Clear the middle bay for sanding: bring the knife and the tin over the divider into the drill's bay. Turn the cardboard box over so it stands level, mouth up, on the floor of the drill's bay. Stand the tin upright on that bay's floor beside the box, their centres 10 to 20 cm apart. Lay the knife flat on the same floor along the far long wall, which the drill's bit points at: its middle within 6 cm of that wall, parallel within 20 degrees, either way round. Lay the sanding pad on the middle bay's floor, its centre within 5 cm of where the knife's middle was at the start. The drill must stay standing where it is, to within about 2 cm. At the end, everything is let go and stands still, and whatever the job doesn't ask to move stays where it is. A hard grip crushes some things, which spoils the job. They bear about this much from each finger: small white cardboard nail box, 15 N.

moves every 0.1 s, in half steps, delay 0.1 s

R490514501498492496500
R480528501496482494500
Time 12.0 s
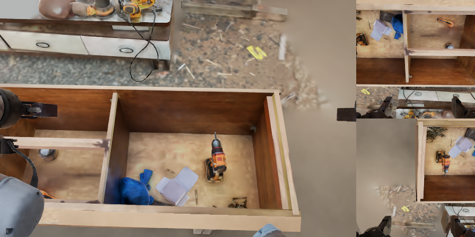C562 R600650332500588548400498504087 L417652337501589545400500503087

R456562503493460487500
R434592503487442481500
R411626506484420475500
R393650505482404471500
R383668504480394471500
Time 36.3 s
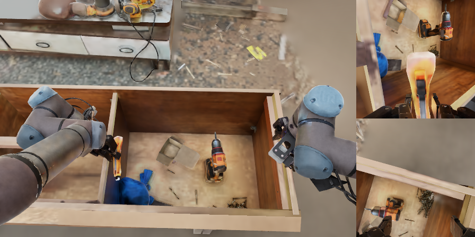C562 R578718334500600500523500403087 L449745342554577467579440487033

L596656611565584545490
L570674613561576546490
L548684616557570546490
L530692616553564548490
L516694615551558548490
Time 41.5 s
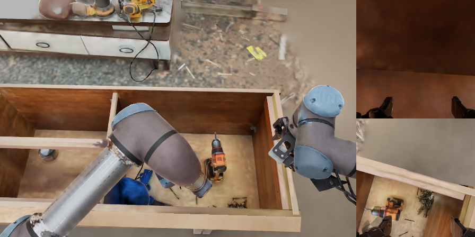C562 R578718334500600500523500403087 L455807405456517588491401514087

L558582386406536471500
L560586364402528475500
L559584346401520477500
L560582334401516481500
L559582318401512483500
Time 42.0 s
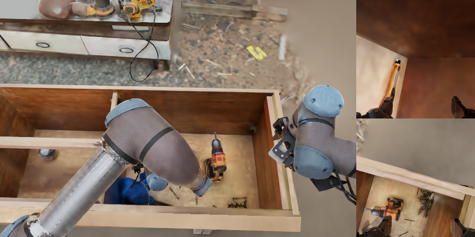C562 R578718334500600500523500403087 L464820389479562576486421560087

L562582306399510487500
L560580298401510489500
L557580291400510493500
L547578287406512495500
L541576288410516498500
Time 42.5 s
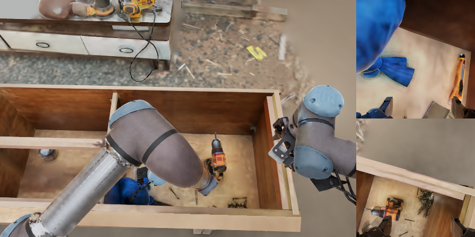C562 R578718334500600500523500403087 L473833360488593536486463592087

L532568304420518500500
L525564321430520501500
L516552357446518502500
L510542386460516503500
L505528424474510502500
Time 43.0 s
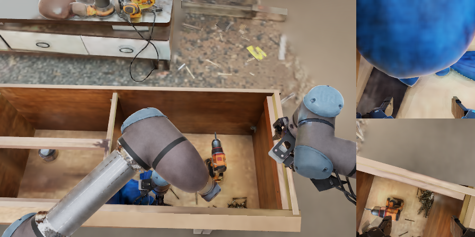C562 R578718334500600500523500403087 L478843334490599500494499600087

L503516454484506501500
L502508474492504501500
L501504488
L500502494
hold
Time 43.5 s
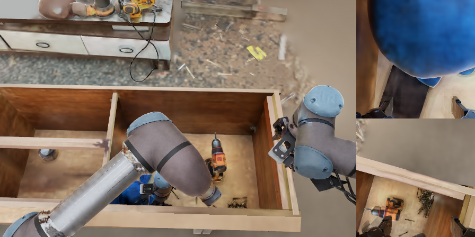C562 R578718334500600500523500403087 L478846325489599490498510599087

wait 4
L500508500
L498516500
L498522500
L498524500
L500518500
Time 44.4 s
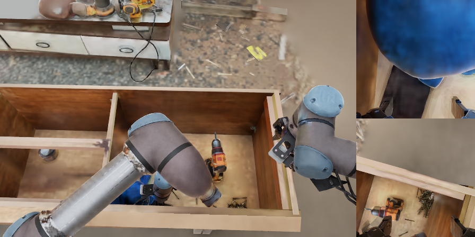C562 R578718334500600500523500403087 L478848325488599489499511599087

L500512500
L500508500
L500504500
hold
hold
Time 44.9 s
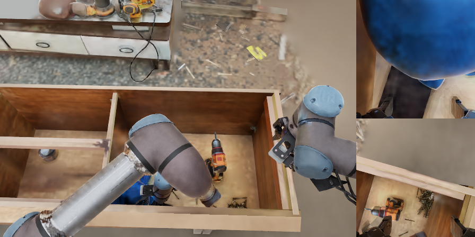C562 R578718334500600500523500403087 L478849324488599489499511599087

L500502502
L500504500
hold
hold
hold
hold
hold
hold
L500502500
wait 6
L500502500
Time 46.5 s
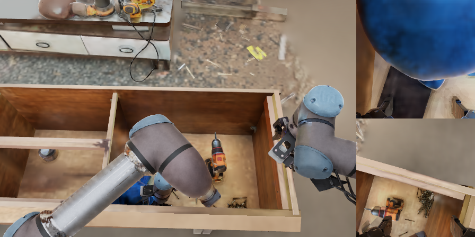C562 R578718334500600500523500403087 L478850324488599489499511599087

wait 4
L502502504
L502502506
L505502512
L507502519
L508502525
L508502527
L508502527
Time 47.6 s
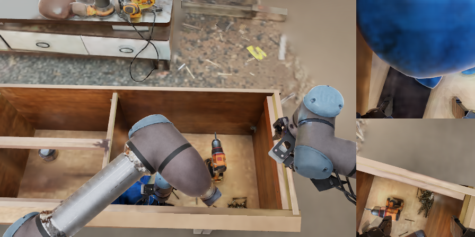C562 R578718334500600500523500403087 L479851326488599489499511599088

L506502525
L506502525
L504502522
L505502520
L505502518
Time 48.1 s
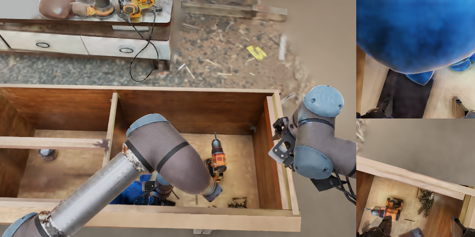C562 R578718334500600500523500403087 L480851329488599489499511599088

L505502518
L505502516
L505502516
L503502512
L503502512
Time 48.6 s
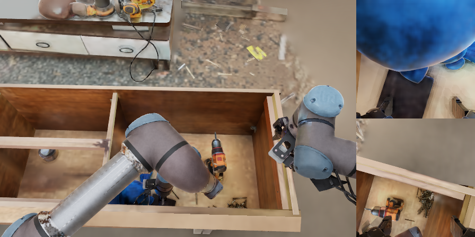C562 R578718334500600500523500403087 L480851331488599489499511599088

L501502512
L501502510
L501494508
L500484506
L500484504
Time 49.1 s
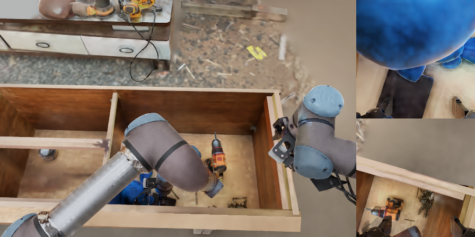C562 R578718334500600500523500403087 L481851332488599489499511599088

L500486504
L502490502
L502494502
L502494502
L500496502
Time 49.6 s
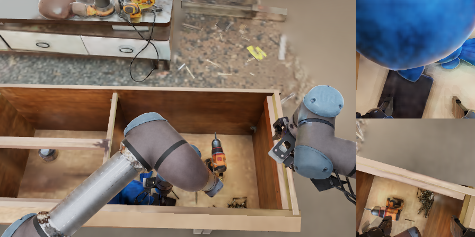C562 R578718334500600500523500403087 L481849332488599489499511599087

L500496502
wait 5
L495498488498508502500
L490496477496514502500
L484498469496520504500
L481500463498522504500
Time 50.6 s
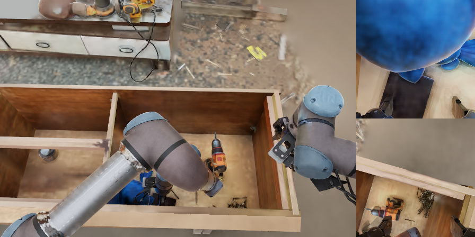C562 R578718334500600500523500403087 L480849332488599489501511599087

L478508464502524504500
L478514466504522504500
L484514475504518504500
L491512483504512502500
L497510492504514496500
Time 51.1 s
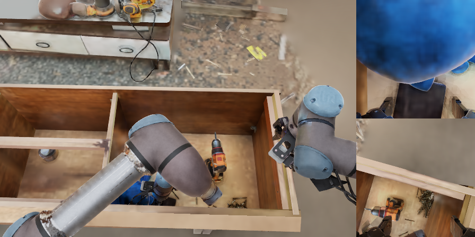C562 R578718334500600500523500403087 L477849327485598490511511599087

L500510498505518492500
L504508504505524486500
L507504509505526482500
L511500511505530480492
L509496511504530478492
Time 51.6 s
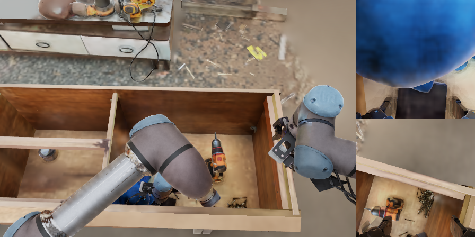C562 R578718334500600500523500403087 L477850326487599494521509597087

L509496509503524484460
L506496506503516488460
L504496504500508494460
L504496502500504496460
L510488503498498494460
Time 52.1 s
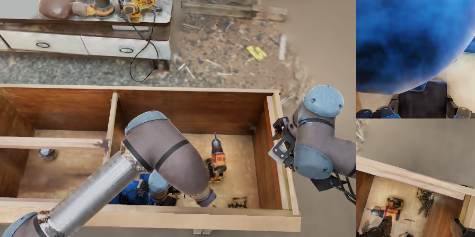C562 R578718334500600500523500403087 L478850328495600497533505594069

L518480501499494490460
L526472504497488484460
L534464504497484480460
L528470504497486484490
L520478503499490488490
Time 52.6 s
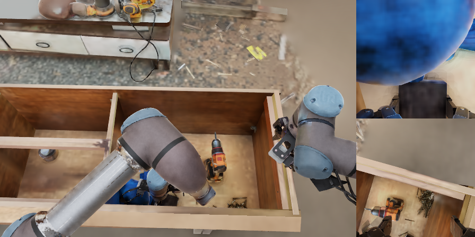C562 R578718334500600500523500403087 L480847328500600496531504595068

L512488501498494494490
L506494500
L504498500
hold
hold
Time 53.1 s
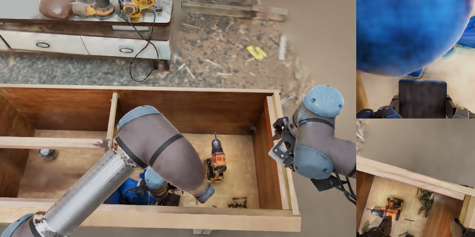C562 R578718334500600500523500403087 L482845328505600495527504596068

hold
L508484507502492494490
L511468513505484490490
L516428533509468483490
L519394549514454475490
L509356569522442469490
L500330584530434466490
L485314593541428465490
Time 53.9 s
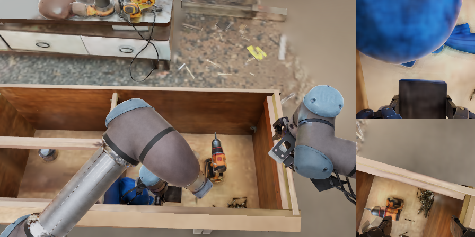C562 R578718334500600500523500403087 L485833334515599502509496600068

L473306596548426467490
L461300598556424468490
L451296599564422468490
L441294594570420467490
L435290592575420465490
